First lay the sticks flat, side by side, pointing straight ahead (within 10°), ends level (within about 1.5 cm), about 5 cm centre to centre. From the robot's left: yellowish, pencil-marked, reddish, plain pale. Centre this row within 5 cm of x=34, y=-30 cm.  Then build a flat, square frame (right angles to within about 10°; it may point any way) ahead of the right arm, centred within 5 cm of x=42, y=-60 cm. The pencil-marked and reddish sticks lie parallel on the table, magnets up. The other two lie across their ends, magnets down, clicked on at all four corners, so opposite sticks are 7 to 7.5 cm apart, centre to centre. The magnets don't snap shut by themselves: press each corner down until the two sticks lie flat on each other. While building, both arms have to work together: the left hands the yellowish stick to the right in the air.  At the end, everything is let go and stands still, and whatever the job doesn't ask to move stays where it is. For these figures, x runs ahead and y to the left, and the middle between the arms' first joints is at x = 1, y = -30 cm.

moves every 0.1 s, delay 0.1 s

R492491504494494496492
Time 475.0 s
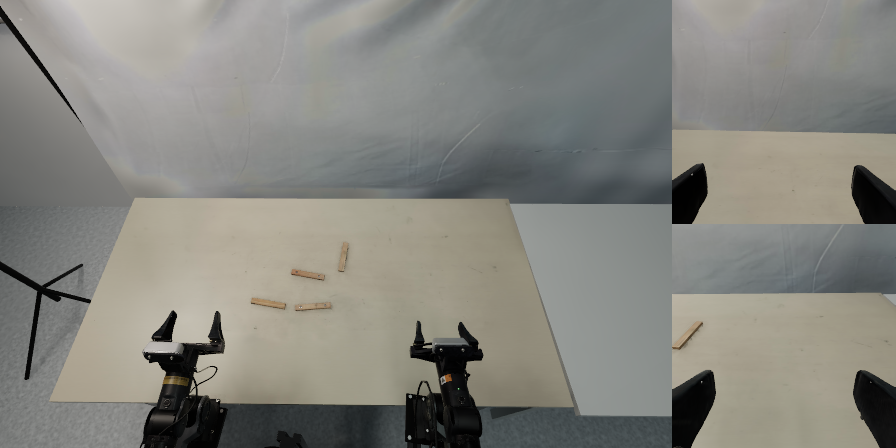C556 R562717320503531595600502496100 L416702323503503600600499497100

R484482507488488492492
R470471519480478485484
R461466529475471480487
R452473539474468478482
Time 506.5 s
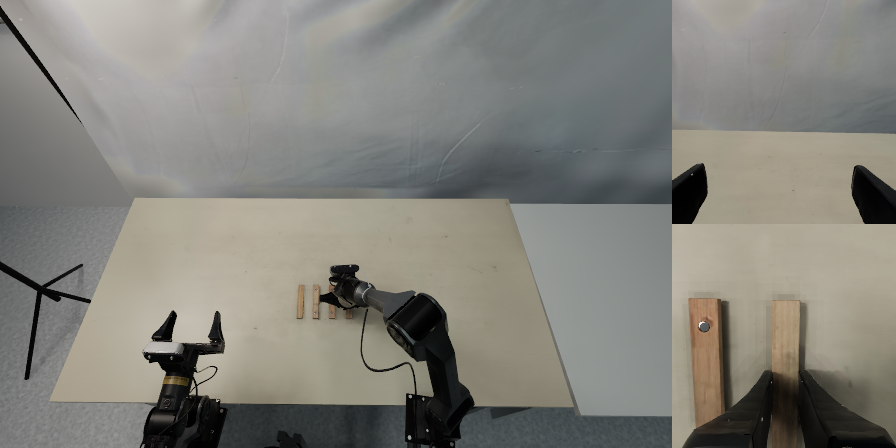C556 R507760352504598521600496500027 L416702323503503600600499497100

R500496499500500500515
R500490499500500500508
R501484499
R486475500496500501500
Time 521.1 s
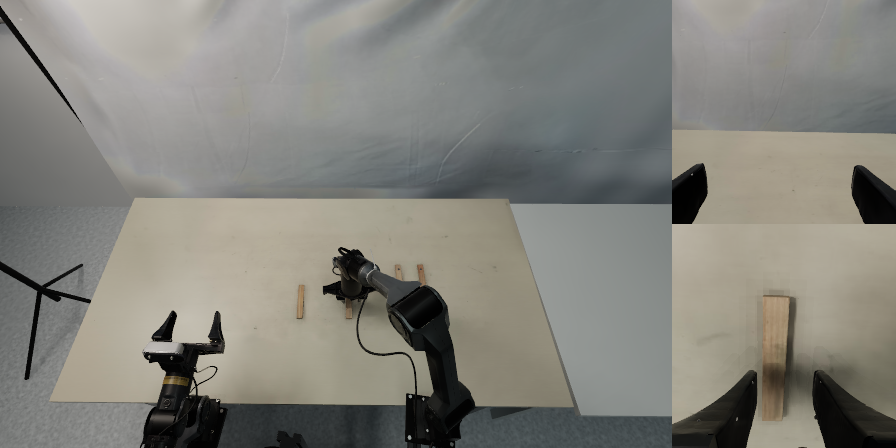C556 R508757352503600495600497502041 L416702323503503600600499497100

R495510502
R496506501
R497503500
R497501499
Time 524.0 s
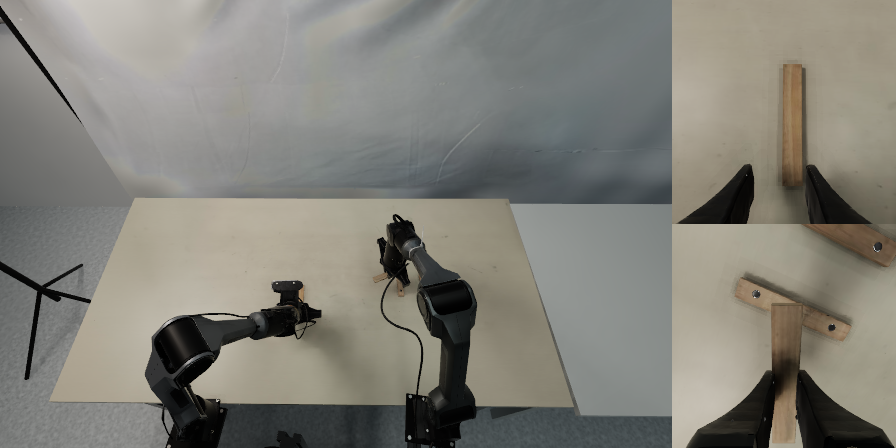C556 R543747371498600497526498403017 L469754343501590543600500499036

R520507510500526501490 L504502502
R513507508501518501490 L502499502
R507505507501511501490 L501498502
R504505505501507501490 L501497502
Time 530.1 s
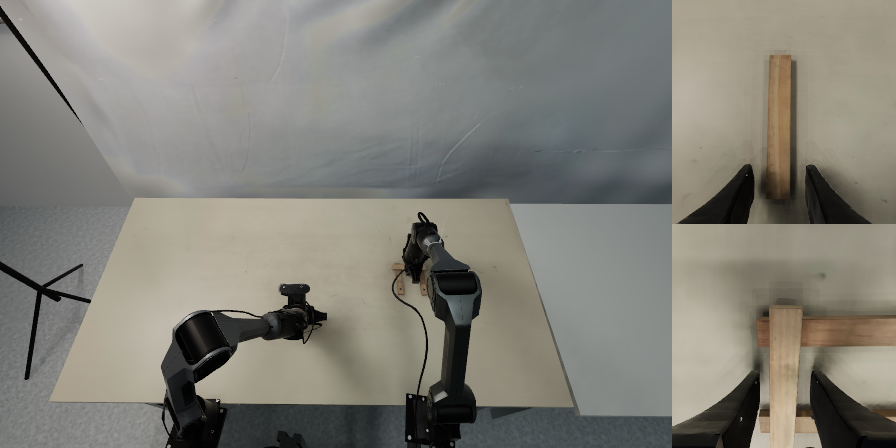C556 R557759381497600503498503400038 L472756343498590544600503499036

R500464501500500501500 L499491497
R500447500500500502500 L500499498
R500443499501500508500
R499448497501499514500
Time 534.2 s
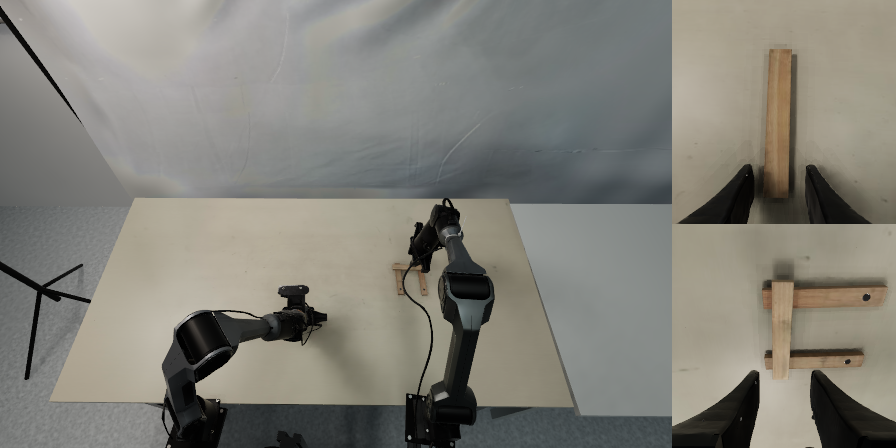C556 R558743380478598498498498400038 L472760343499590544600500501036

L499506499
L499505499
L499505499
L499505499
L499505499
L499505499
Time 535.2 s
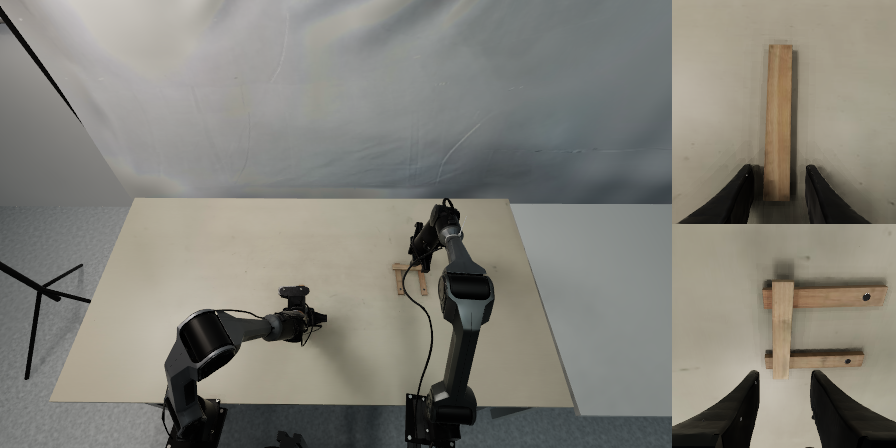C556 R558743380478598498498498400038 L472761343499590544600501500036

L500502499
L500502499
L499502499
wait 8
R496490497504499501500 L500501500500500500472
R492480495508499501500 L500501499500500500472
R475473484507496503500 L498500500500500501485
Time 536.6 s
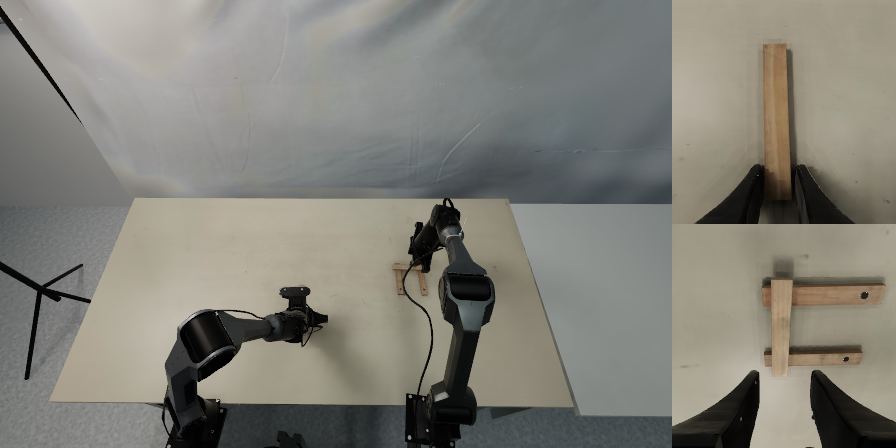C556 R556739377477597500499500400038 L473761343500589545600501499017

R459472479506494504500 L497500500500499501492
R444480473504492506500 L496494500500499501492
R437488468503491507500 L496489500500499501492
R437499467498492506500 L500472502500504501490
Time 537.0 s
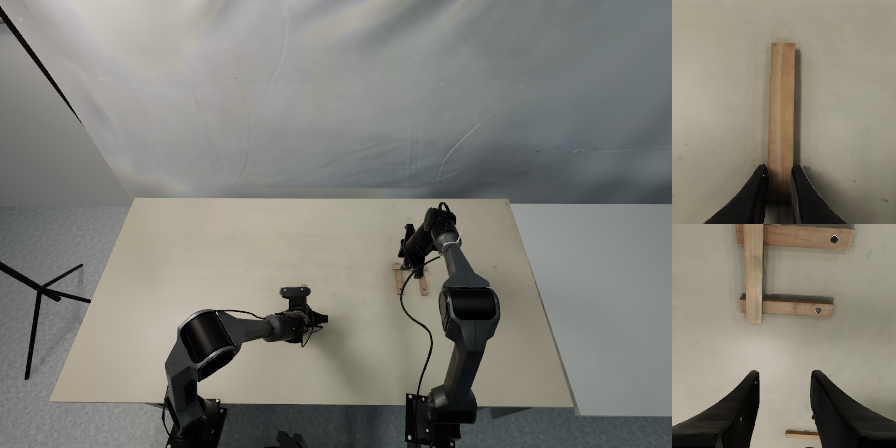C556 R542731368471596499508501400038 L472761342500590544600501499017

R439506469495493504500 L505455504500509500490
R450512478497495503500 L519446509501524499490
R461515482499497503500 L531446514502537498490
R474516490502499502500 L537457516502545498490
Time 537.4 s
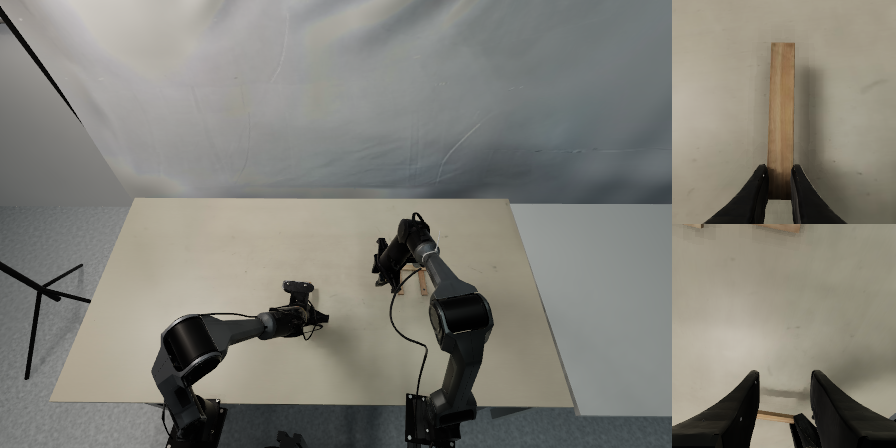C556 R525733356467594488519494402038 L476750343506591541597504477016

R483516499504501502500 L539466515502547497490
R491511507505502501500 L531474512502534496490
R494509509505503500500 L532478513502535496490
R496510509505502500500 L533484514502536496490
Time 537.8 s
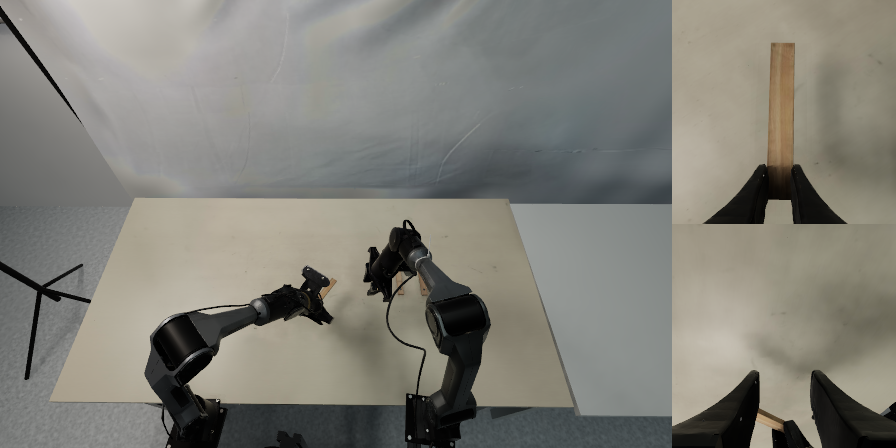C556 R522735353466593487519494402038 L486744345524592532577502437016

R497510509505502500500 L528486513502530496490
R497508509505502500500 L529491511501533497490
R497507510505502500500 L531494511501536497490
R498506510505502500500 L529497511501536497490
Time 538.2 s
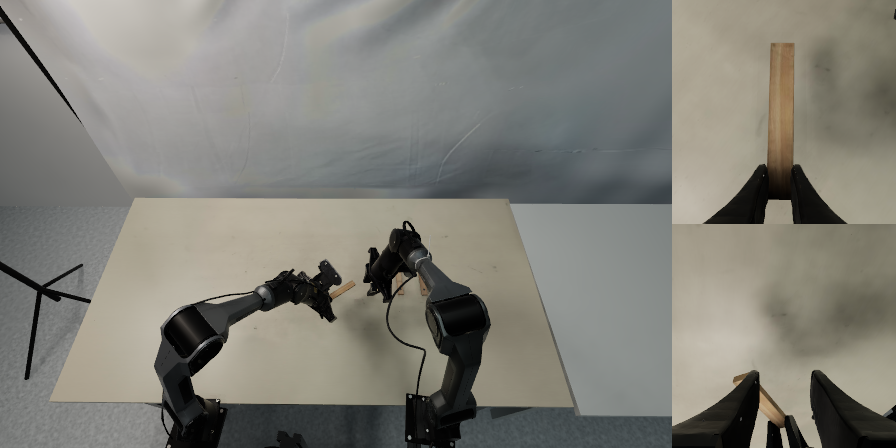C556 R522736353466593488519494402038 L495745347536592518547499412016

R498506509505502500500 L525498509501531497490
R498506509504502500500 L518499507501521497490
R497506509505502500500 L513499507501515497490
R497505510505501500500 L509498506501508497490
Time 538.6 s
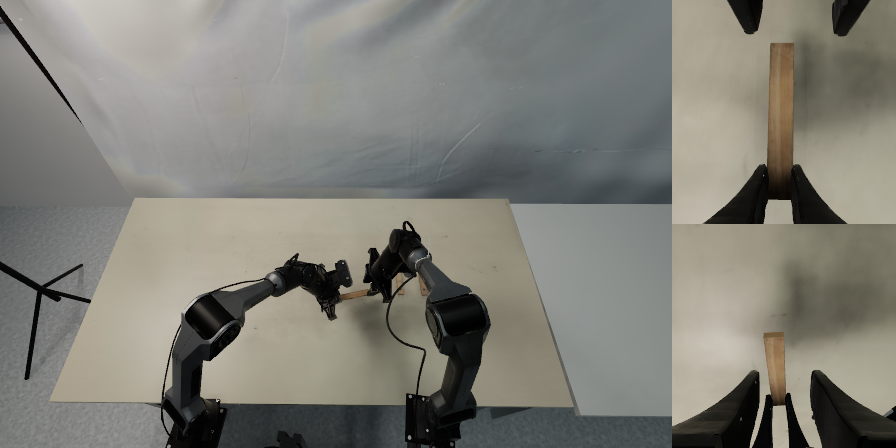C556 R521736353466593488518494402038 L501749348540591506519498402016

R497506510505501499500 L506496506501504496490
R498505510505502499500 L505492505501501496490
R498505510505502500500 L504489506501500496490
R498505510504502500500 L503488506501500497490
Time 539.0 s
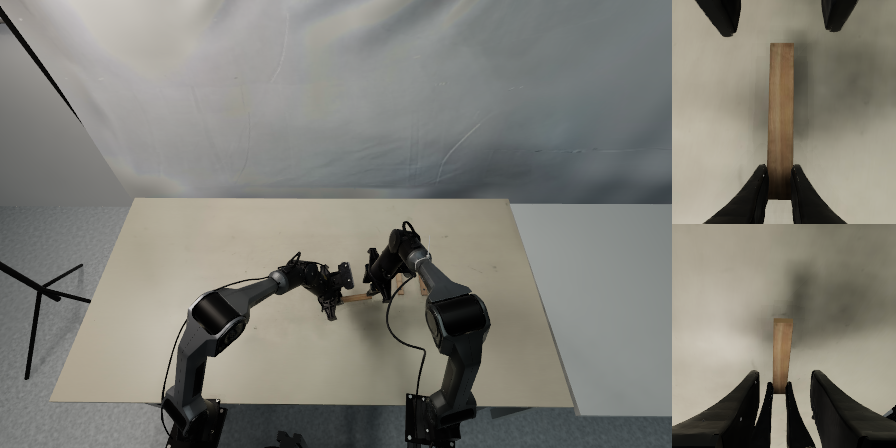C556 R521736353466593488519494402038 L501751348541591504515497401017

R498505510505502499500 L503488507501499497490
R498505510505502499500 L503488506501499497490
R498505510504502500500 L503488506501499497490
R498505510505502500500 L503488506501499497490
R498505510505502499500 L503488506501499497490
R498505510505502499500 L503487506502499497490
R498505510505502500500 L503487506502500497490
R499505510505502500500 L503487506501500497490
R498505510504502499500 L503487506501500497490
R498505510504502499500 L503487506501499497490
R498505510505502500500 L502488506502499497490
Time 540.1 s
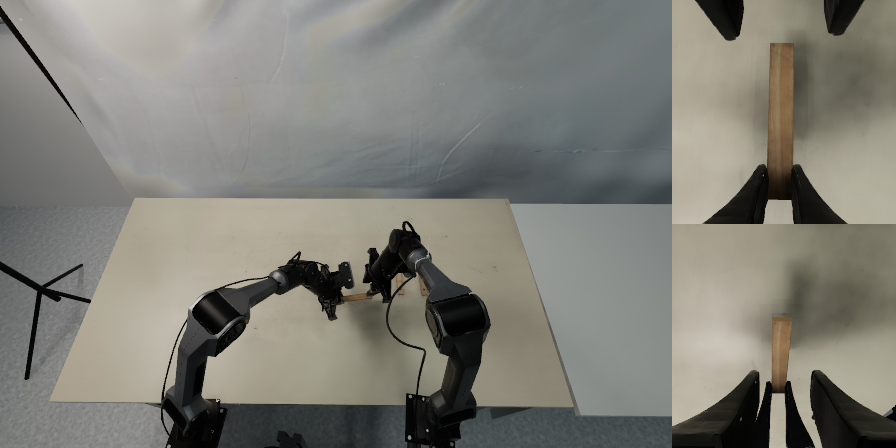C556 R521736353466593488519494402038 L502751348541591504515497401017

R498505510505502500500 L502488506501499497490
R498505510505502499500 L502488506501499497490
R498505510505502499500 L502488505501499497490
R498505510504502500500 L502488505501499497490
R499505510505502500500 L502488505501499497490
R498505510505502499500 L502488505501499497490
R498505510505502499500 L502488505501500497490
R498505510504502500500 L502488505501499497490
R498505510505502500500 L502488505501499497490
R498505510505502499500 L502488505501499497490
R498505510505502499500 L502488505501499497490
R493513507504503500500 L502488505501499497490
R488521505505503500500 L502488505501499497490
R483528502504504499500 L502488505501499497490
R481533502504504499500 L502489504
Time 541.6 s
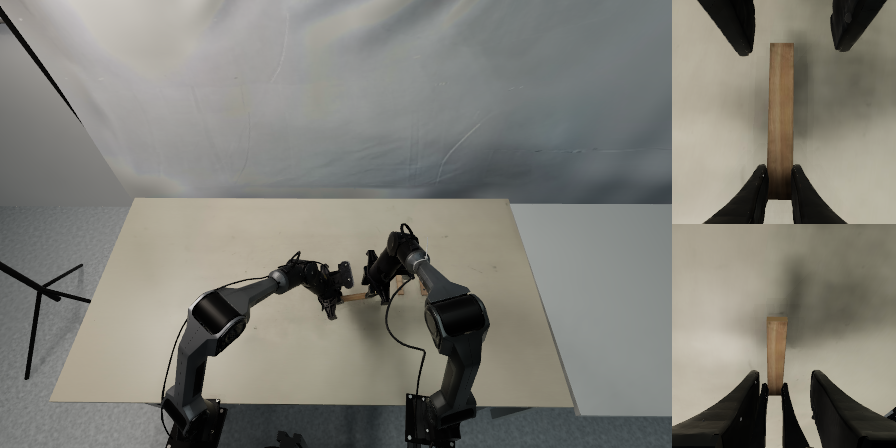C556 R519739352466593488519495402038 L502750349541591504516497401017

R483532504504504499500 L503490503
R486530506504504500500 L503492502
R490524507504504500500 L502493502
R492519508503504499500 L502493502
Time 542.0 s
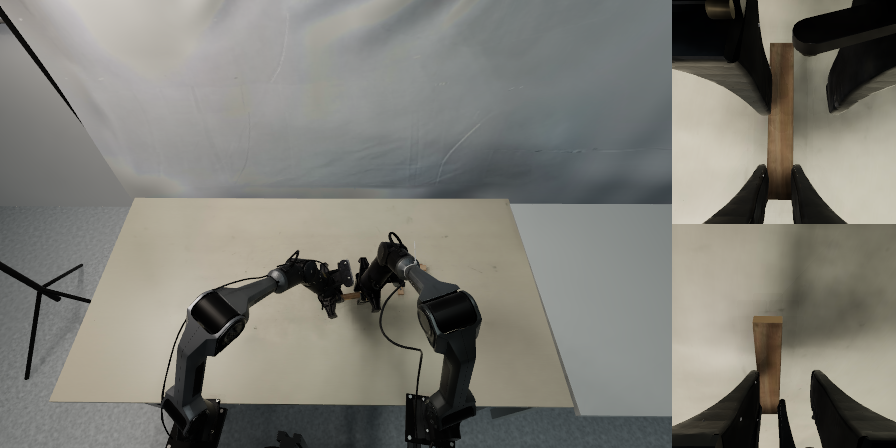C556 R514746350465593490518496402038 L502750349542591504516497401017

R495515508503503499500 L502493502
R498514508503503499500 L503493502
R499513508503503499500 L503493503
R499513508503503498500 L503493503
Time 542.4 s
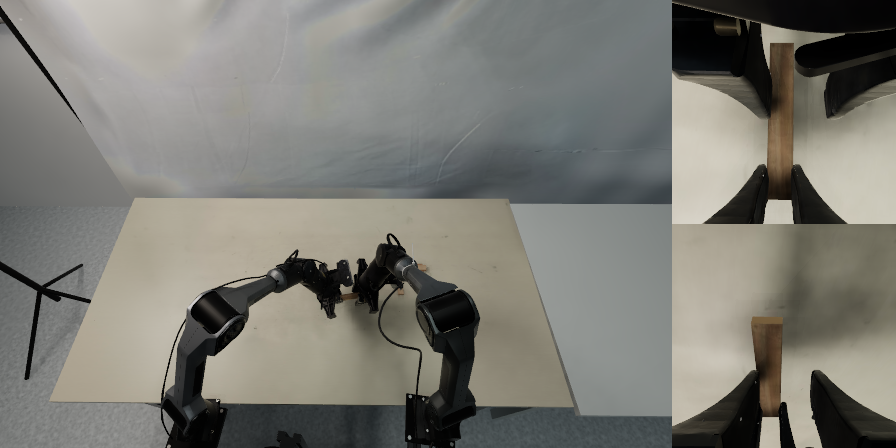C556 R513746350465593490517496402038 L501750349542591503517496401017

R499513507503503498500 L503493502
R500514507503503498500 L504493503
R500513507503502498500 L504493502
R500513507502502498500 L504493502
R500513507502502498500 L504493502
R500513507503502498500 L504493502
R500513508503503498500 L504493502
R500513508503503498500 L504493502
R500513507503502498500 L503493502
R500513507502502498500 L503493502
R500513507502502498500 L503494502
R500513507503502498500 L503494502
R500513508503502498500 L503494502
R500513508503502498500 L503494502
R500513507503502498500 L503493502
R500513507503502498500 L503494502
R500513507503502498500 L503494502
R500513507502502498500 L503494502
R500513507502502498500 L503494502
R500513507503502498500 L503494502
R500513508503502498500 L503494502
R499513509503502498500 L503495502
R497513509503502498500 L503495501
R496512510503502498500 L503495501
R495512510503502499500 L503495501
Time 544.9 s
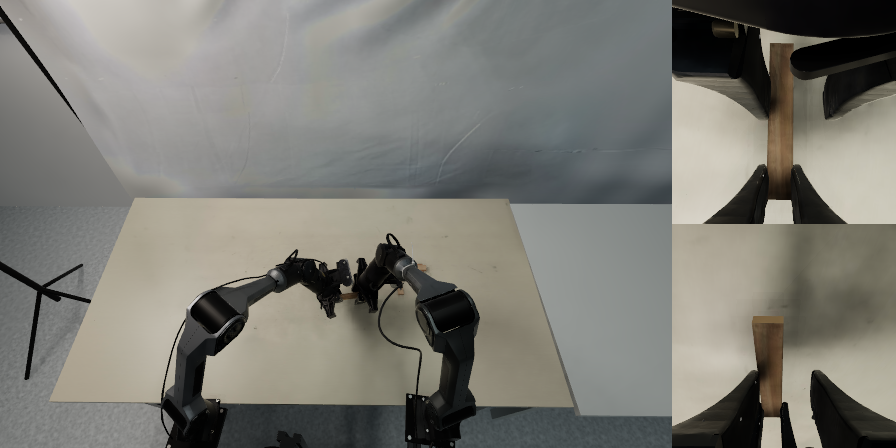C556 R513746351465593490517496401038 L501750350542591504517497401017

R496513509502502499500 L503496500
R496513508502501499500 L503496500
R496513507502502498500 L503496500
R497513508503502498500 L504496499
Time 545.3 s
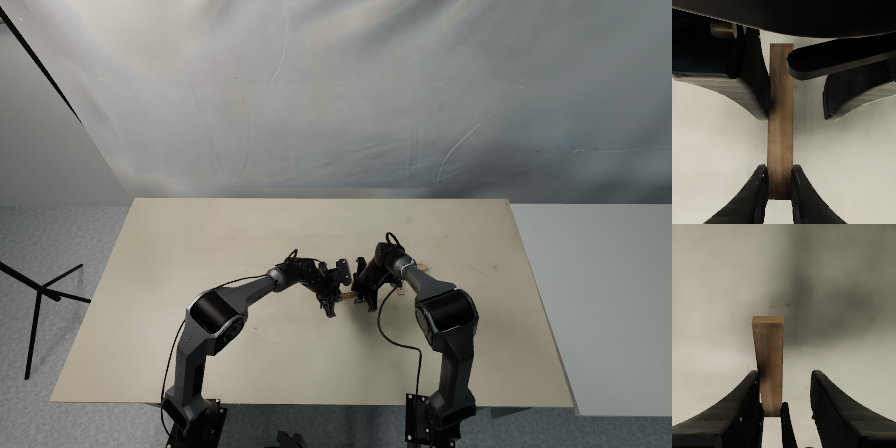C556 R513746351465593490517496402038 L501749350542591504517497402017

R497513508503502499500 L504496499
R497513507503502499500 L504496499
R497513507503502499500 L504496499
R497513507503502499500 L504496499
R497512508502502499500 L503496499
R496511509502501499500 L503497499
R496510510503501499500 L503497499
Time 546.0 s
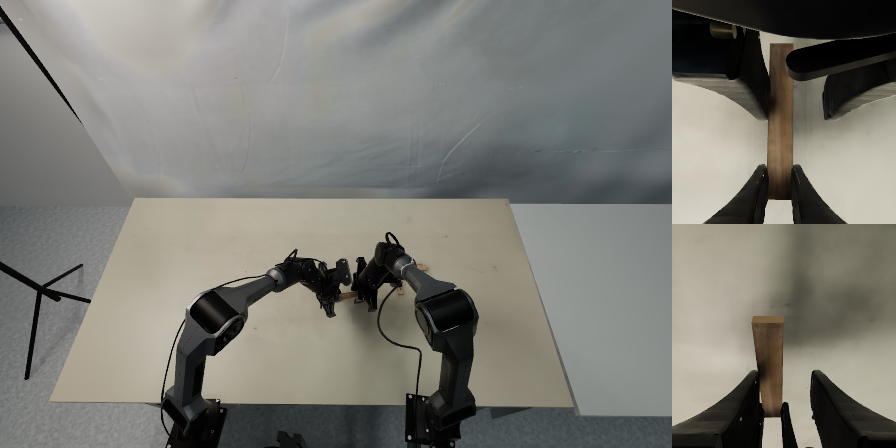C556 R513746352465593490517496402038 L501749350542590505517497401017

R496510510503501499500 L502499499
R497507511504502499500 L495511499498500502490
R497507511504502499500 L491518498496499504490
R498507510503502499500 L490518498496499504490
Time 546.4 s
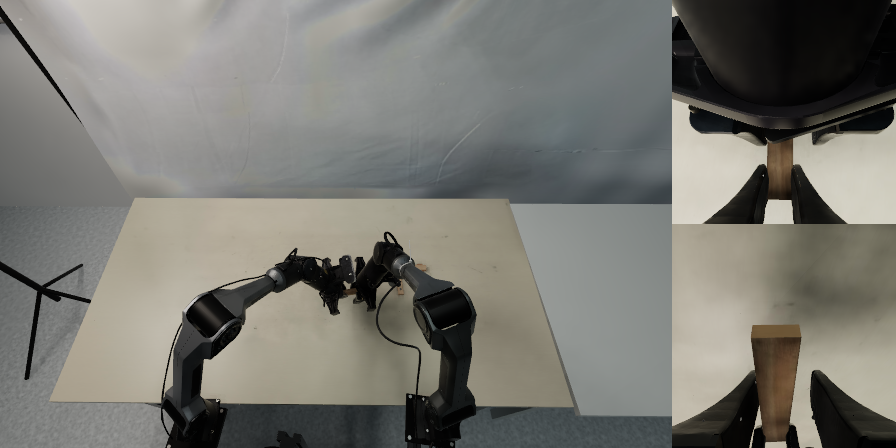C556 R512747352465593490517496402038 L504743351546588508515501401017

R498508509503502499500 L490519498496499504490
R499508508503502499500 L490519497496500504490
R499508508503502499500 L490519497496499504490
R499508508503502499500 L490519497496499504490
R499508508503502499500 L490519497496499504490
R499508508503502499500 L489519497495499504490
R499508508503502499500 L489519497495499504490
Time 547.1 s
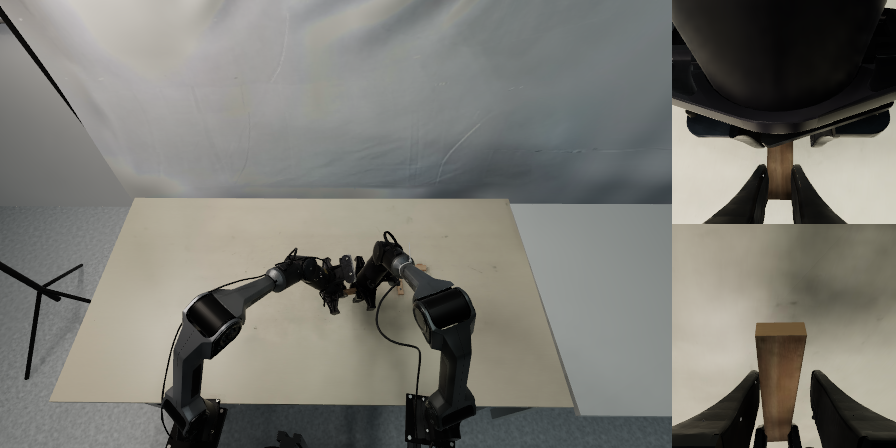C556 R512747352465593489517495402038 L505743351547588508515501401017

R499506507503502499500 L490519497495499504490
R499504506503501499500 L489519497496499505490
R500502503 L489519497496499505490
R500502501 L489520497496499505490
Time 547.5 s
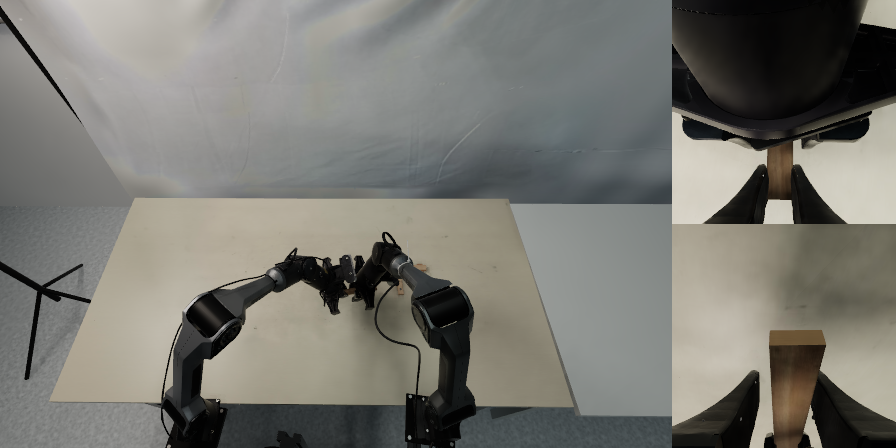C556 R511748354465593492516498401038 L505743351547588508515501401017

L489520497496499505490
L489520497496499505490
L489520498496499505490
L489520498496499505490
L488520498496499505490
L488520497495499505490
L488520497496499505490
L488520497496499505490
L488520497495499505490
L488520497496499505490
L488520497496499505490
R501500500500500500470 L488520497495499505490
R501500500500500500470 L488520497495499505490
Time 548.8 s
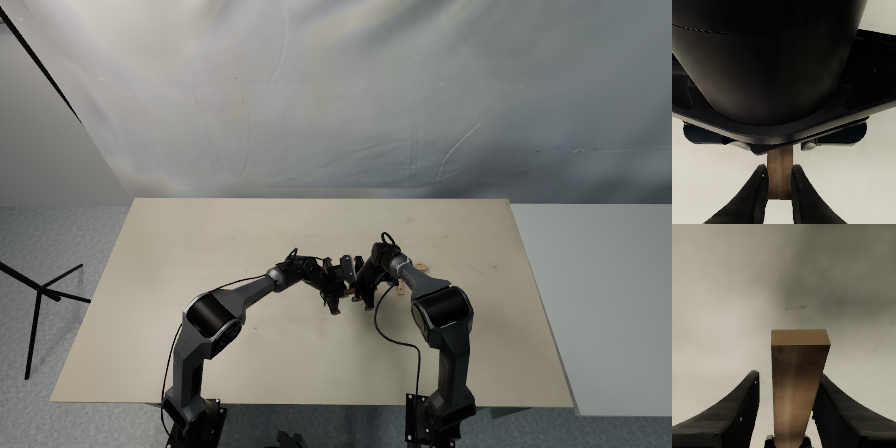C556 R511748354466594492516498401025 L505743351547588508515501401017

R500501500500500500483 L488520497496499505490
R500501501500500500494 L489520497495499505490
R500501501500500500494 L489520496495499505490
R500500501500500500494 L488520496495499505490
L488520496495499505519
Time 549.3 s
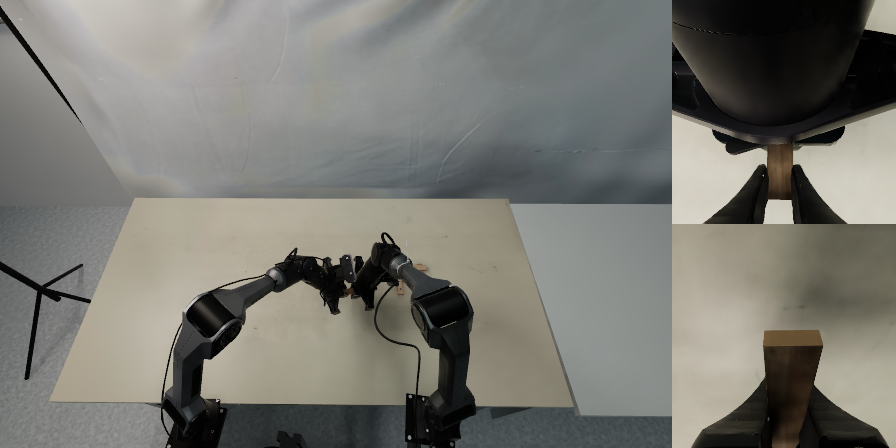C556 R511749354466594492516497401014 L505743351547588508516501401019

L488520496495499505519
L487520496495499505514
L487520496495499505500
R504497503 L479520495495500505500
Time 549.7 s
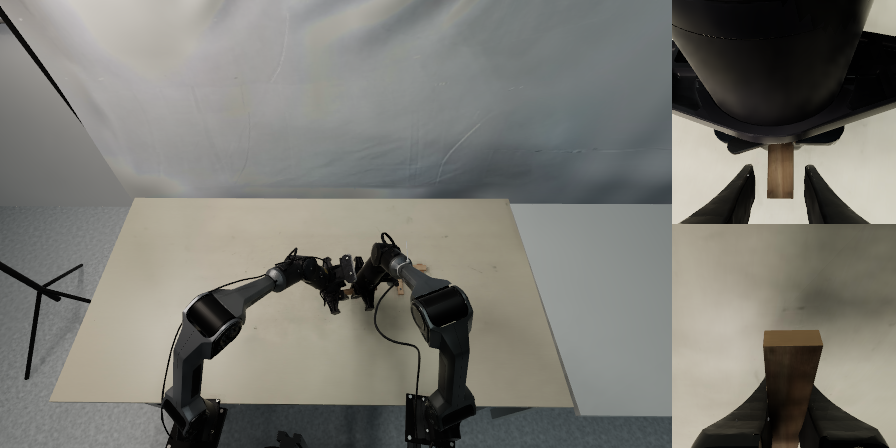C556 R511749354466594492516497401014 L505743351547588508516501401035

R509495504501501500490 L471519494496500505500
R525493510501503499490 L459518491496500504500
R540492516501505498490 L452514491496499503500
R557492521501507497490 L454512493497499502500
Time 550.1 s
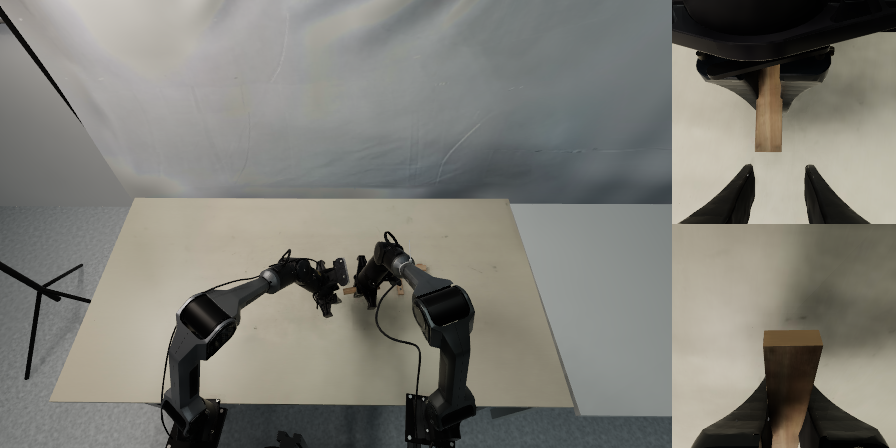C556 R517749356467594493512497401014 L496745348545589506515499401035

R565492524502507497490 L459512494498499502500
R567494525502507497490 L468512494498499502500
R566498524502506497490 L474512495497499502500
R554502519501504498490 L480512495497499502500
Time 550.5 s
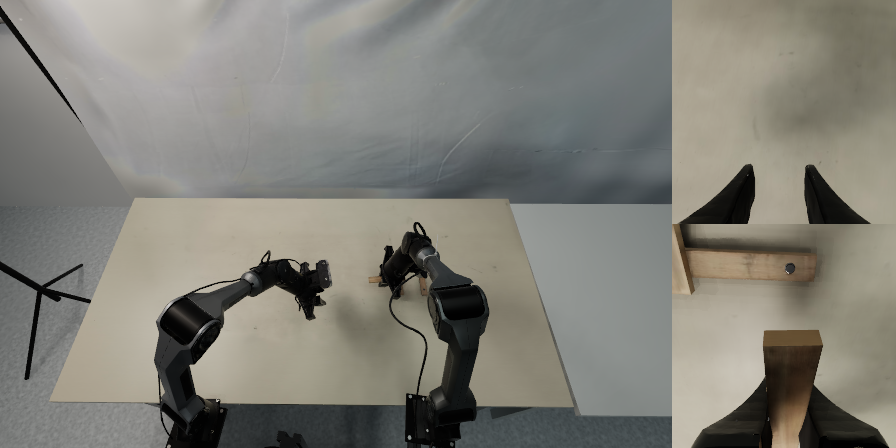C556 R538748365470595498502499400014 L487744347545589507515500401035

R544505513500503498490 L483512496497499502500
R529506508 L486512495496499502500
R520505505500501499490 L489512496496499502500
R512505503 L490512496496499503500
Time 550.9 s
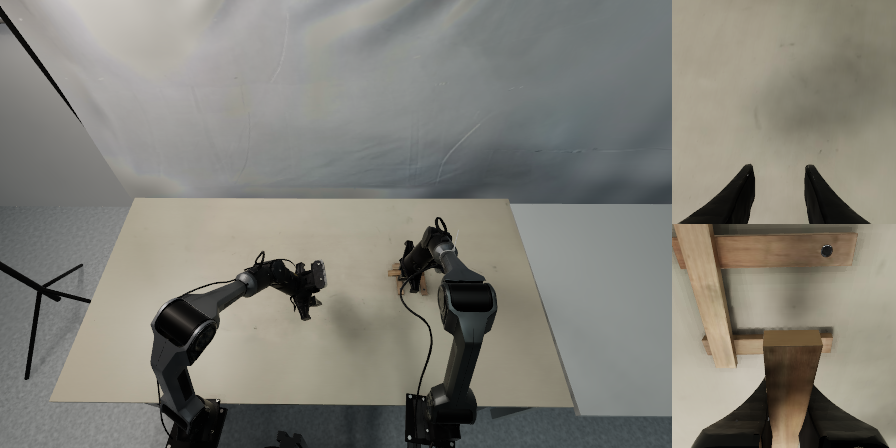C556 R549750368471596499497499400014 L485744347546589507515500401035

R508504502 L491512495496499503500
R505502503 L491512495496499503500
R504500503 L491512496496499503500
R503499503 L490512496496499503500
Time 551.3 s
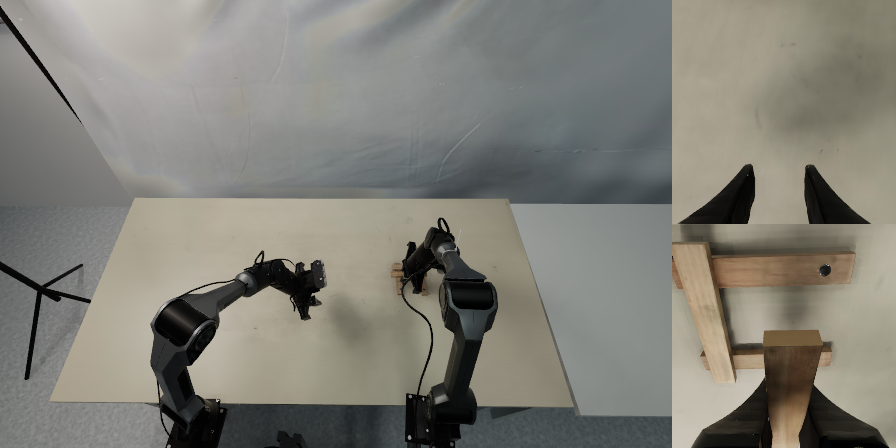C556 R551752368472596498497497400014 L485744347546589507515500401035

R503498503 L490512496496499503500
R503498503 L491512496496499503500
R503498503 L491512495496499503500
R503498503 L491512495496499503500
R503498503 L491512496497499503500
R502499502 L490512496497499503500
R501499501 L490512496496499503500
L490513496496499503500
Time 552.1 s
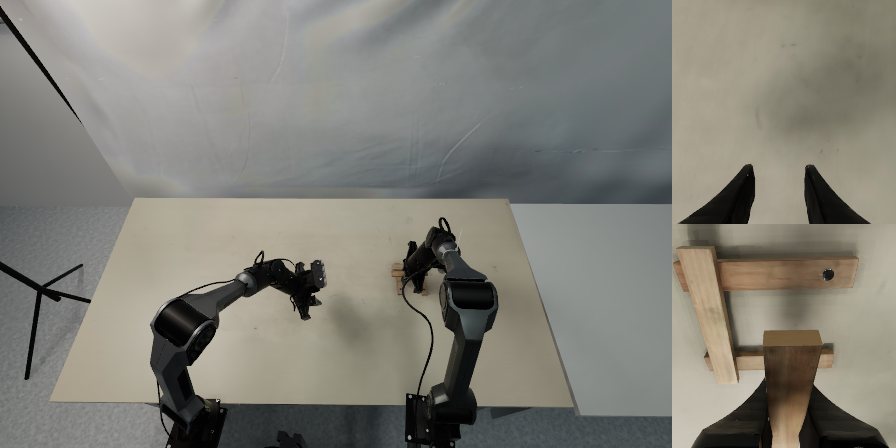C556 R551751369472596499498498400014 L485744348546588507515500401035

L490513496496499503500
L490513496496499503500
L490513496496499503500
L491513495496499503500
L491513495496500503500
L492512496497500503500
L492512496497500502500
L492512496497500502500
L492512496497500503500
L493511496497499502500
L494510496497499502500
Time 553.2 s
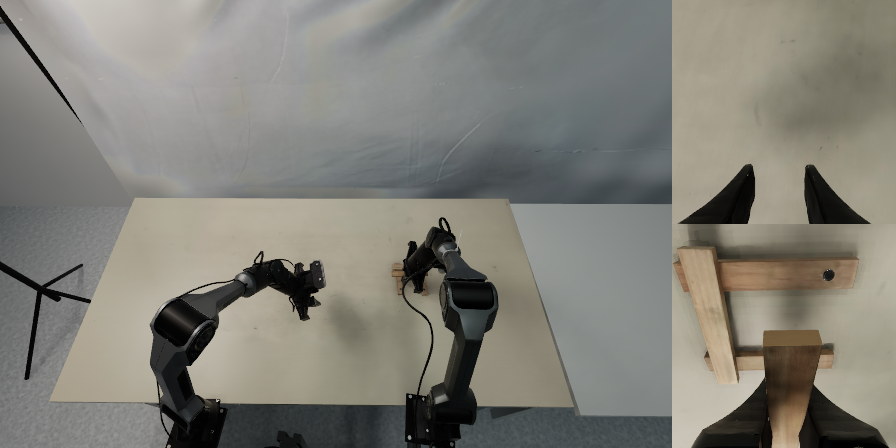C556 R551751369472596499498498400014 L484745347545589507515500401035

L494510497497500502500
L494510497497500502500
L494510497497500502500
R508501495 L494510497497499502500
R516502489 L494510497497499502500
R522503484 L494510497497499502500
R523502482500501500490 L494510497497500502500
R517501485 L494510497497500502500
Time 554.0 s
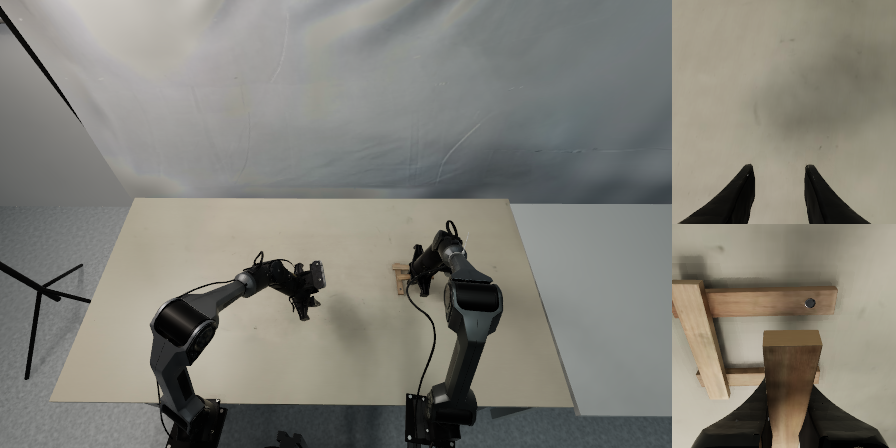C556 R557753365472596498498498400014 L484745347545589507515500401035

R512500489 L494510497497500502500
R505501494 L494510497497499502500
R501503497 L494510497497499502500
R499504498 L495509497497500502500
